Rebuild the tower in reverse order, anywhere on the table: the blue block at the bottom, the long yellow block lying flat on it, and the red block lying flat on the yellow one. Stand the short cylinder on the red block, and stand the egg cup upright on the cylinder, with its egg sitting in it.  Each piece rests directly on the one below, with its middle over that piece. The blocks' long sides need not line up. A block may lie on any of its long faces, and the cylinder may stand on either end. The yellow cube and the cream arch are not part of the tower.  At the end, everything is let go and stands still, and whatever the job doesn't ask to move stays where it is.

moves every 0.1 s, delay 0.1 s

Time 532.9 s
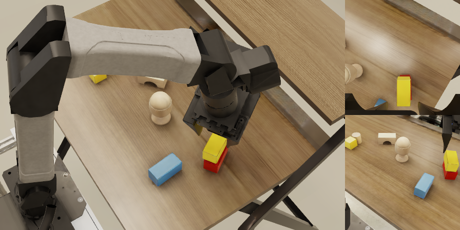C555 R520701373515593532589501455057

hold
R502508500499499500500
R503516501
R504521503
R505524504
R504524505
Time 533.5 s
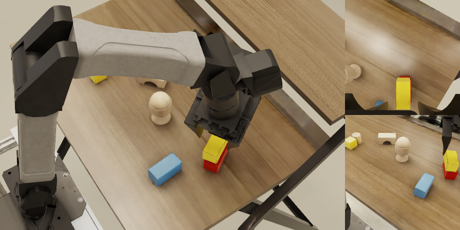C555 R520704373513594532589503455057

R504524507
R504518506
R503512504
R502508502
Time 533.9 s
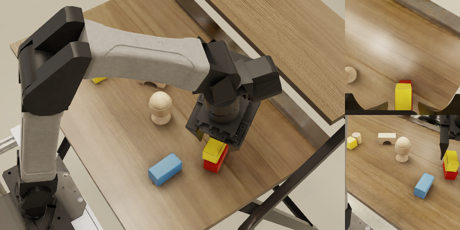C555 R521709375513594532590503456057

R501506501
R500507500
R499507500
R499505500
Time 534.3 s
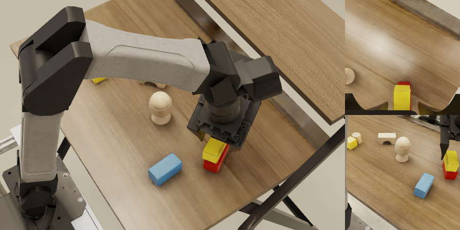C555 R522709375514594532590502456057

R500503500
hold
hold
hold
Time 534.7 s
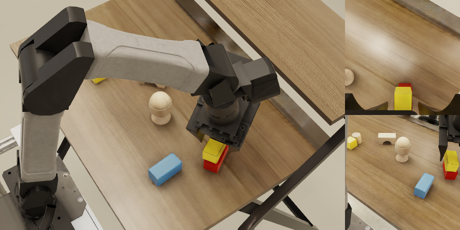C555 R521710376514593533590502456057

R499499498
hold
hold
R499499499500499500460
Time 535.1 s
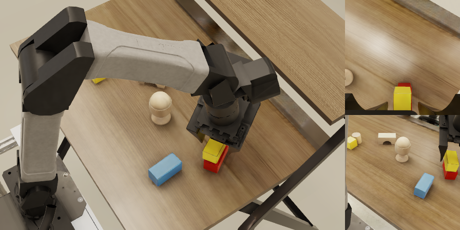C555 R522711375515594532590501455057

R499499500500499500460
R499499500500499500460
R499499500500499500473
R499499500500499500474
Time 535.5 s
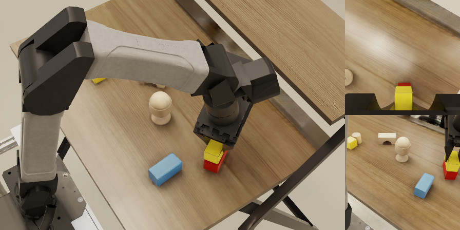C555 R522711375515594532590501455028

R499499500500499500474
R498492499
R496484498500500500490
R479479492500510500490
R463473485500520500490
R444474478500530499490
R436480474501537499490
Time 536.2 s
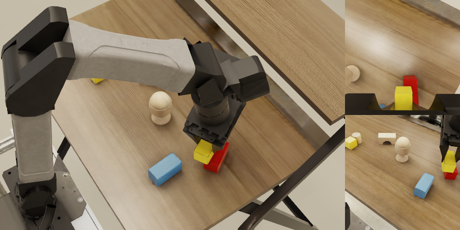C555 R514707373517594530585501448028

R449495478501532500490
R466507484501526500490
R488513491500517500490
R499514495500511499490
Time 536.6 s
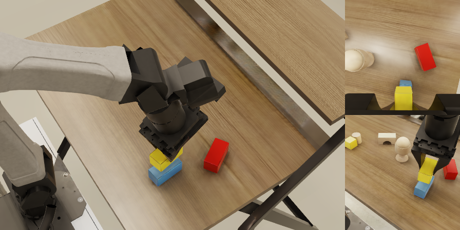C555 R495707367522595524568503427028

R508507498501507496490
R512504499502505495490
R510502499501504496490
R509500499501504496490
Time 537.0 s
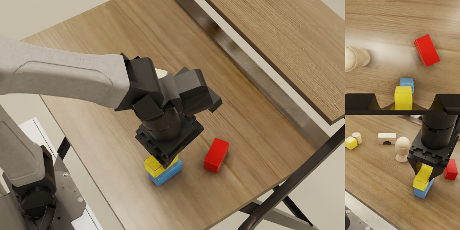C555 R495710366523594523566502425028

R508499499501503497490
R506499499501503498490
R506499499501503498490
R506498499501503498490
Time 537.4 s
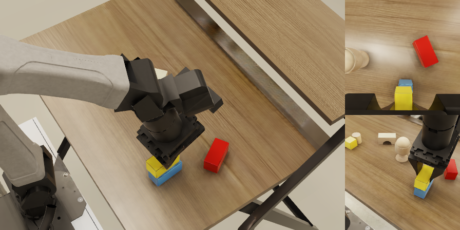C555 R496710366524594523565502424028

R505499499501502498490
R504499499
R502499500
hold
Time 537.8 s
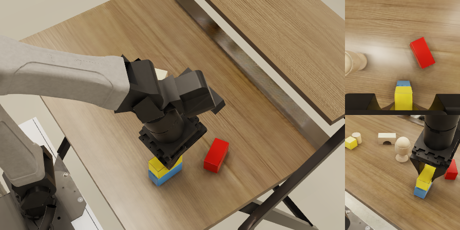C555 R497710366526594523564501423028

hold
hold
R500499500500500500530
R500499500500500500530
R500499500500500500528
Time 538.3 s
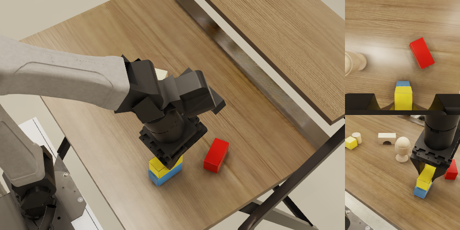C555 R497710366526594523564501423048

R500499500500500500508
hold
hold
hold
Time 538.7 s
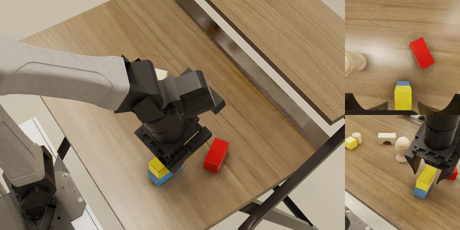C555 R497710366526594523564501423056

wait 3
R500489500
R500480500
R510464503500493500500
R520452505500486499500
R536467509499479500500
R544493512499473504500
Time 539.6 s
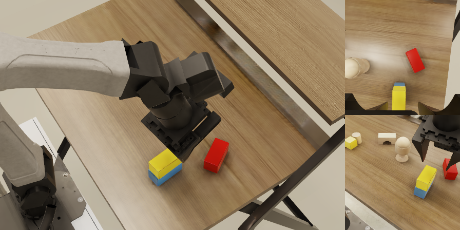C555 R503698367530592524567497426056

R539524512499471508500
R534536512499470508500
R523532510501474504500
R519525510502478501500
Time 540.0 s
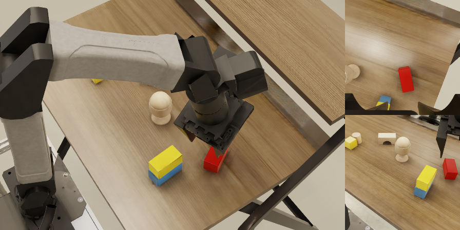C555 R517705370517595527584501445056

R513514509503485499500
R512507508504490498500
R510503507504493498500
R509502507504495498500
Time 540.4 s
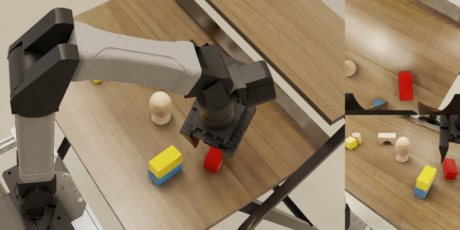C555 R518708370514595529588501453056

R508502507503495499500
R508502507503496499500
R507502506503497499500
R504502504502498499500
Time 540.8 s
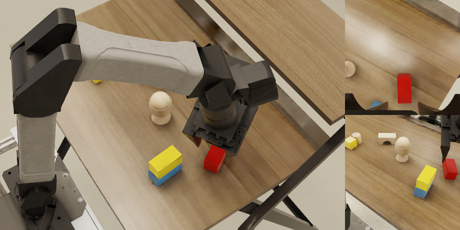C555 R520708371514594531590501456056

R501501502
hold
hold
hold
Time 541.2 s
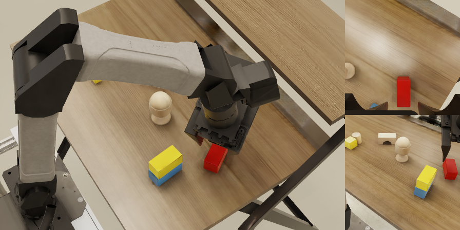C555 R521708372515593533590501457056

hold
R500509500
R502517501499499501500
R502522502
R500525503
R497524504
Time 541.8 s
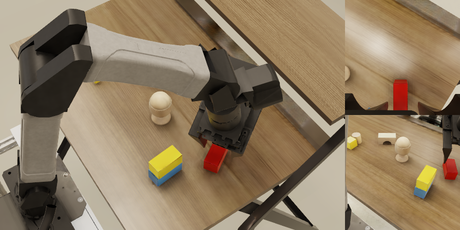C555 R523711373515593533590500457056

R496523505
R495517503
R494512503
R493508502
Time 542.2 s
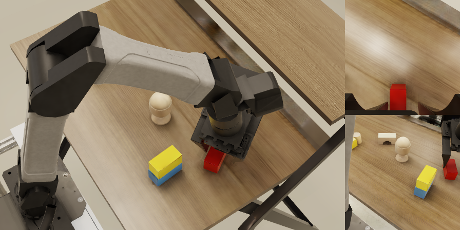C555 R524716373516593533590500457056

R492507502
R491507502
R491506501
R494504500
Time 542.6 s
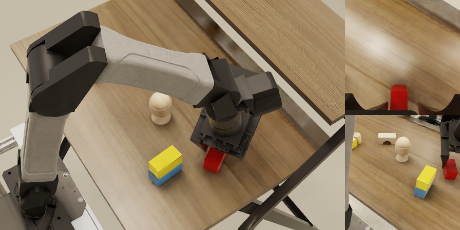C555 R523717374514593533591501458056

R497502499
hold
hold
hold
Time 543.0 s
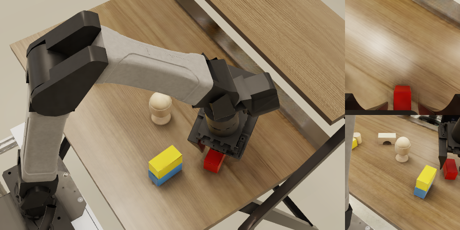C555 R522717374514594533591502458056

R500500498500501500460
R501500498500500500460
R500500499500500500460
R500500499500500500474
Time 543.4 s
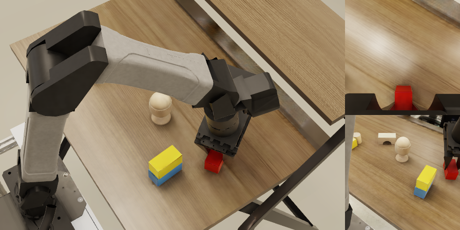C555 R522718374514594532590502457028

R500500499500500500474
R500500499500500500474
R501492499
R500484499
R498463498500506500490
R495443497500512500490
R480429492500520498490
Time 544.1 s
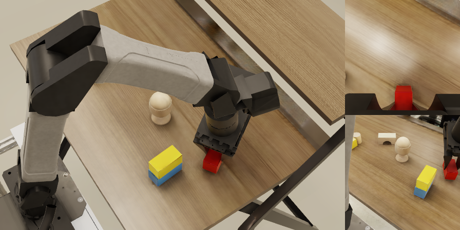C555 R521714373512594531589504454028

R464422488500525496490
R441439481500529498490
R425463476500530501490
R432497478500525505490
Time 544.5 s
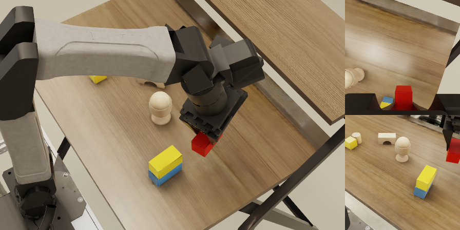C555 R510695370527592528575498434028

R450515484499519506490
R476518492500512503490
R492515496500507499490
R504505499501504495490
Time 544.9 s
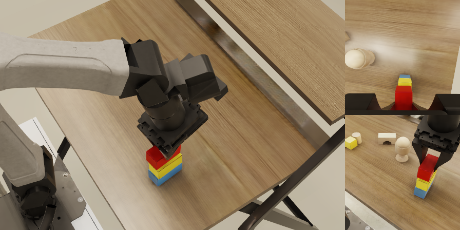C555 R495702365520595522565504424028

R509499501501503493490
R507498500501502494490
R504497500501501496490
R502497499501501497490
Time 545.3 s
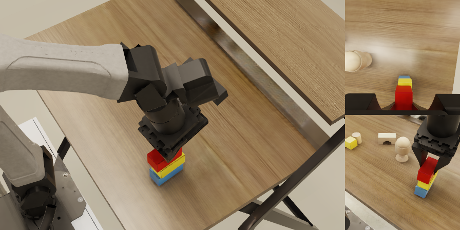C555 R496703366524594523564502423027

R501497500501501497490
R501497500501501497490
R501497499501501497490
R502497500
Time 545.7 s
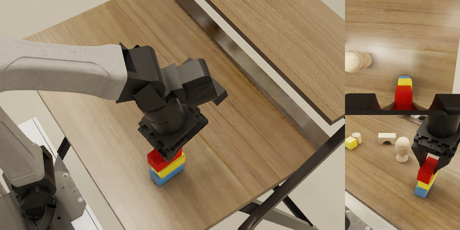C555 R496703366524594523564502423027

R502497500
R502497500
R501497499
R501497499
